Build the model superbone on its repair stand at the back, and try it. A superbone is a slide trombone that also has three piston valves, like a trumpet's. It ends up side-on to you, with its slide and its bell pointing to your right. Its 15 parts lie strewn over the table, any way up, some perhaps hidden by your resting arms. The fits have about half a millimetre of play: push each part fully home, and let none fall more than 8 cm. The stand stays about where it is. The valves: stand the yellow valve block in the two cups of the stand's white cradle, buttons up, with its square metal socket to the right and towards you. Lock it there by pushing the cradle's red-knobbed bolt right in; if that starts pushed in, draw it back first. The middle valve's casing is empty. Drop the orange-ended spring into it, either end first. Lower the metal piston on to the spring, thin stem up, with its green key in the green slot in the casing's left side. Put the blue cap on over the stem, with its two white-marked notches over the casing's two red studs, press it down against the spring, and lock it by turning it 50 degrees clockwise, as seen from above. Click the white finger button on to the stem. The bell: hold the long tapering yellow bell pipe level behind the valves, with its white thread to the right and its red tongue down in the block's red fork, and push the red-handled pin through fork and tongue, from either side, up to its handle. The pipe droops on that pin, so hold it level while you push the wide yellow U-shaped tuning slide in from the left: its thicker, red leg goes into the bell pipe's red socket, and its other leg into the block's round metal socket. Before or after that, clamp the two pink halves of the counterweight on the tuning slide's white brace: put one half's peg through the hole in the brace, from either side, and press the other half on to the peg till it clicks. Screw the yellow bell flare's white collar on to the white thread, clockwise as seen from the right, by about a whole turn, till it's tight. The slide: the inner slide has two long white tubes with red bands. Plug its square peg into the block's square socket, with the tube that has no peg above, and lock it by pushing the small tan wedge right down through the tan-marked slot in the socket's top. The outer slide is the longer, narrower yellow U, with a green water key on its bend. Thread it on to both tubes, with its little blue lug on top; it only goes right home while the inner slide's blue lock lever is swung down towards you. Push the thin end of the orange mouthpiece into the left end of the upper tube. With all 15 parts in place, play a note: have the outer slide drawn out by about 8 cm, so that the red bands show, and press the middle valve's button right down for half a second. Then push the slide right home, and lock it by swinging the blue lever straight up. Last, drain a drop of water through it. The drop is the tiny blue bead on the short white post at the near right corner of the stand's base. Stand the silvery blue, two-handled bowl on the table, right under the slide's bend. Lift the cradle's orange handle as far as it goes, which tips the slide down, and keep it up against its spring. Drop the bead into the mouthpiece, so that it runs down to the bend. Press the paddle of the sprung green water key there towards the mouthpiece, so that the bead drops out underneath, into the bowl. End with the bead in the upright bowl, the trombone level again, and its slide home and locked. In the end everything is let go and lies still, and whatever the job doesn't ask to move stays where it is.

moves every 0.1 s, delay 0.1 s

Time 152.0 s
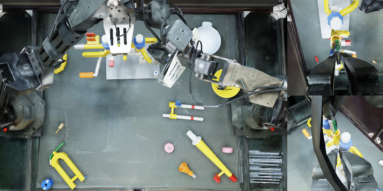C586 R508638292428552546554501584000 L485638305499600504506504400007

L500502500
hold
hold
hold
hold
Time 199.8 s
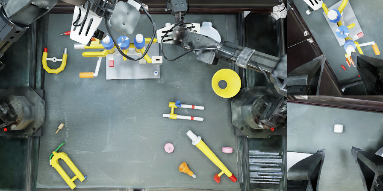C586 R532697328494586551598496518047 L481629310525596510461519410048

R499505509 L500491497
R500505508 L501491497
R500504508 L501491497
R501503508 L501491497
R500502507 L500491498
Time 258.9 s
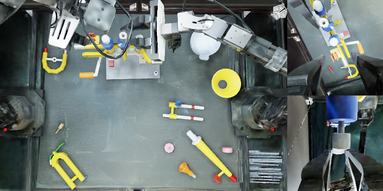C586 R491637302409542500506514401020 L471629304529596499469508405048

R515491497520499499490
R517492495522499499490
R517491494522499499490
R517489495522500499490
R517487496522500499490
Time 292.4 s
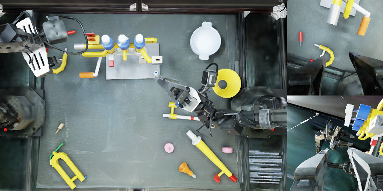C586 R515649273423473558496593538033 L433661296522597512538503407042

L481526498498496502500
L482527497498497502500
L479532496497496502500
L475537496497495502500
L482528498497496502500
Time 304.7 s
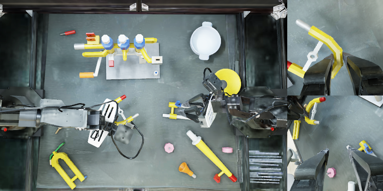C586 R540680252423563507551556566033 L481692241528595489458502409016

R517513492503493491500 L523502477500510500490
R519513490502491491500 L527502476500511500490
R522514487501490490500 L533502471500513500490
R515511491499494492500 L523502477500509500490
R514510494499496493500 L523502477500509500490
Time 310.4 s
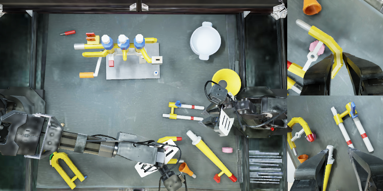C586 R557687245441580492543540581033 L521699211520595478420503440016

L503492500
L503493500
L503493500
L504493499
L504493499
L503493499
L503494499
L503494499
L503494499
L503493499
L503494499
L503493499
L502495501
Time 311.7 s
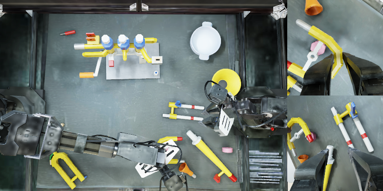C586 R557687245441580492543540581033 L522698211521595478420503440016

L501496500
L501497501
L501497500
L501497501
L501497501
L501497501
L501497500
L501497501
L501497501
L501497501
L501497501
L501497501
L501497500
L501497500
L501497501
L501497501
L501497500
L501497500
L501497500
L501502501
L501506499
L500508499
L498512500
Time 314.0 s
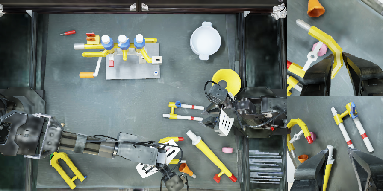C586 R557687245441580492543540581033 L523697211523595478421505439016

L497515501
L496516500
L496518500502501503490
L496519501502501503490
L496520500501501503490
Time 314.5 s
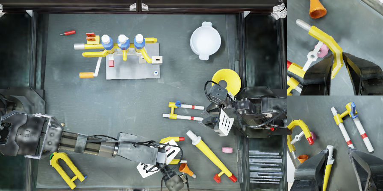C586 R557687245441580492543540581033 L524699211523595478421506439016

L496518500
L495516500
L494516500501501503490
L495514501501500503490
L495515501501500503490
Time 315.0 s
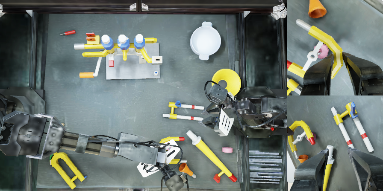C586 R557687245441580492543540581033 L524700211524595478421506439016

L494514500501501503490
L494514501501501503490
L494514501501501503490
L494514501501500503490
L494514500501501503490
L495514501501500503490
L495513501501500503490
L495513501501500503490
L495513501501501503490
L495513501501501503490
L495513501501500503490
L495513501
L495513500501500503490
L495513500501501503490
L495513500501500503490
L495513500501500503490
L495512500
L495513500
L495513501
L495513501
L495513501
L495513501501500503490
L495514501502500503490
L495512501501500503490
L495510500
L495510500
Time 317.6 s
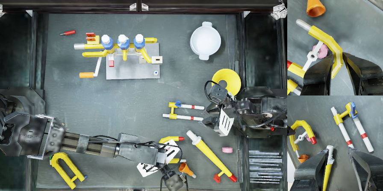C586 R557687245441580492543540581033 L524702211523595479421506440016

L496509500
L496509500
L496509500
L496509500
L496509500
L496508500
L496508500
L497506500
L498504500
L498503500
L499502500
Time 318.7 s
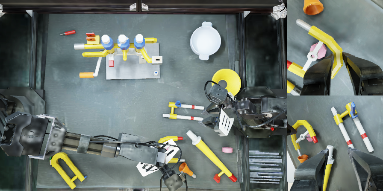C586 R557687245441580492543540581033 L523703211521595479420505440016

L499502500
hold
hold
L499502500
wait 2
L499503500
L498504501500500501490
L499506500
L500507500
L500507500
L501507500
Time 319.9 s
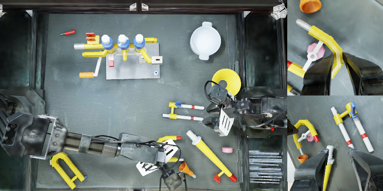C586 R557687245441580492543540581033 L522705211520596479421504439016

L501506500
L501507500
L501507500
L501508500
L501507500
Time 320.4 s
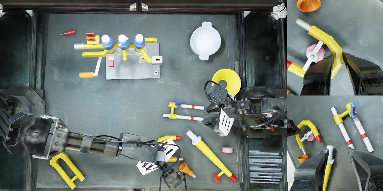C586 R557687245441580492543540581033 L523708211520596479421503439016

L500507500
L500507500
L501507500
L500505500
L500504500
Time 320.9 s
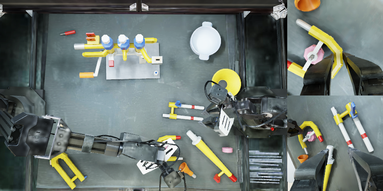C586 R557687245441580492543540581033 L523710211521596479421504439016

L499504500
L499504500
L499503500
L499504500
L499503500
L499503500
R506498496503494498529 L499503500501500500514
R511496492506488495529 L499503500501500500514
R514494490509483494517 L497493503501500500512
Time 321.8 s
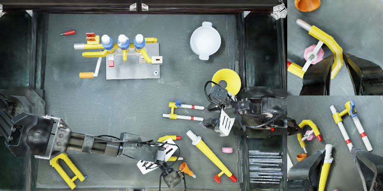C586 R559688244444582492541536584060 L523711211521596479421504439027

R513491487509480495500 L496481505
R513492486509479494500 L496473508500499500500
R511492487510480494500 L498465508498498499500
R511493487510480494500 L500466508496494501500
R511494486510480494500 L502468510494490502500
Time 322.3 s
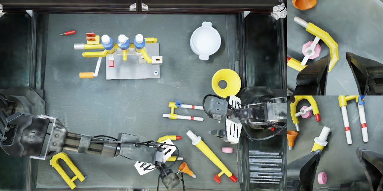C586 R565686240454588489519522596062 L520706211518596479421502439028

R511495486510480494500 L505467511492487503500
R511495486509480494500 L508462511490485503500
R510496486509481493500 L508462510489485503500
R510496486509481493500 L508462510490486503500
R510496485510480494500 L508465509491487501500
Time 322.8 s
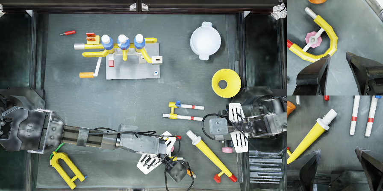C586 R571685233469595491488506599062 L519698215513594470436485425028

R509497485510480494500 L506467507492489501500
R509497485510481494500 L506471506494491500500
R509497486509481493500 L506474505495493499500
R508497485509481493500 L506476505496495498500
R508498485510481494500 L506477505496496498500
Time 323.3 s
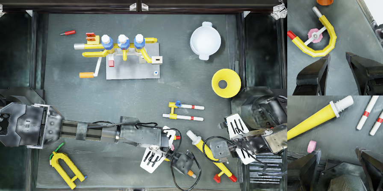C586 R575686228480598497462495592062 L518693216513593464446476419028

R508498484509480494500 L506479505497496498500
R508498484509480494500 L506480505498496498500
R508499485509480494500 L506481505498497497500
R508499484509480494500 L505482505498498497500
R507500484509480494500 L506482505499498497500
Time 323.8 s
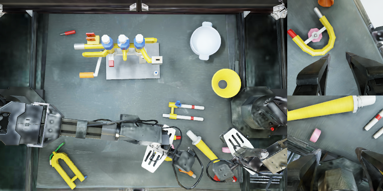C586 R580687221491599508433488574062 L518691216513592462449473418028

R506500483509480494500 L506484506499498497500
R506499483509481494500 L506484505499498497500
R507500483509481494500 L505485505499499497500
R507500483509480494500 L505485504499499496500
R507501483509480494500 L505486504499499497500
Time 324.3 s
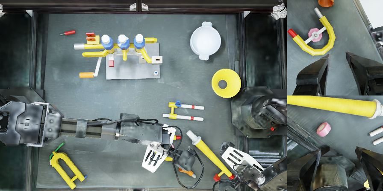C586 R583688214498598521414487549062 L518691216513591462450472418028

R505501482509480494500 L505486505500499497500
R505501483509481494500 L505486505500499497500
R505501482509481494500 L505487505500499497500
R506502482509480494500 L505486504499499497500
R505502482508481494500 L505486504499499497500
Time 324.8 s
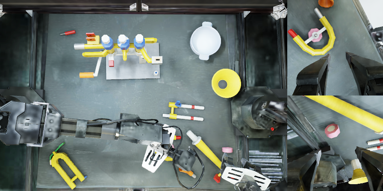C586 R586691207499594534403491522062 L518690216513591462450472418028

R504502482508481494500 L505487505500499497500
R502503485507484495500 L506487505500498496500
R502504487506487496500 L505487505500498497500
R501507493503491498500 L505486504499499497500
R500509498501494499500 L504487504
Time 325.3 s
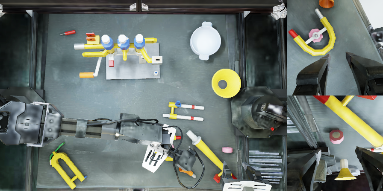C586 R587695201498589546400500497062 L519690216513591462450473418028

R500505500500497500500 L504487505499499497500
R501505503 L505487505500499497500
R502505506 L505487505500499497500
R501505507 L505487505500499497500
R501502506 L504487504499499497500
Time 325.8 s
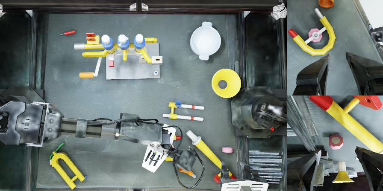C586 R587698201497589545400500494062 L518690216513591462450472418028

R501502506 L505487505499499497500
R501503506 L505486505500499497500
R501503506 L504487504500499497500
R501502506 L505487504500499497500
R501500505 L505487504499499497500
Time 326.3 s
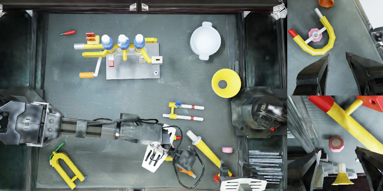C586 R587701202497589545400500494062 L518690216513591462450472418028

R501499505 L505487504500499496500
R500498504 L505487504499499497500
R500498504 L504487504499499497500
R501497504 L504487504500499497500
R501497504 L504487504500499497500
R501497504 L504487504500499497500
R501497504 L504487504500499497500
R500497503 L504487504500499497500
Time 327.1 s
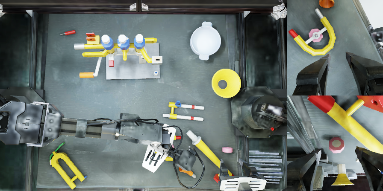C586 R587701203497589546400500493062 L519690217513591462450473418028

R500497502 L504487503499499497500
R499497501 L504487503499499497500
R500497501 L504487503499499497500
R500497501 L504487504500499497500
R500497501 L504487504500499497500
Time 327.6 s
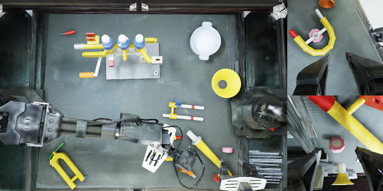C586 R587701203497589546400500493062 L519690216513591462450473418028

R500497501 L504487504500499497500
R500497501 L504487504500500497500
L504487503499499497500
L503489503
L503489504
L503491504
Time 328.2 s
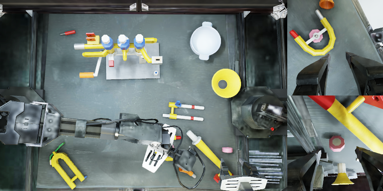C586 R587701203497589545400500493062 L519689216514591461450473418028

L503491504
L503492503
L503492503
L502493503
L502493503
L492486512501495497500
L481481520502491496500
L482481520502492496500
L479483521502491497500
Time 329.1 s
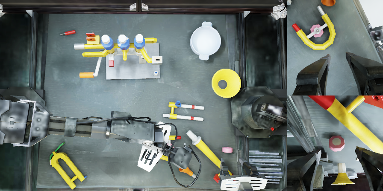C586 R587701203497589546400500493062 L514685220520591464455476414028

L474485524503489498500
L472482526503488497500
L471482527503489497500
L470484527503488497500
L469485527503488497500
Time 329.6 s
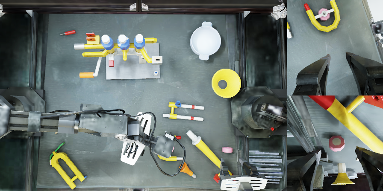C586 R587701203497589546400500494062 L501677229528592471469480407028

L469485527504488497500
L468486528504488497500
L468488527504488498500
L469488528503488498500
L469489527503488498500
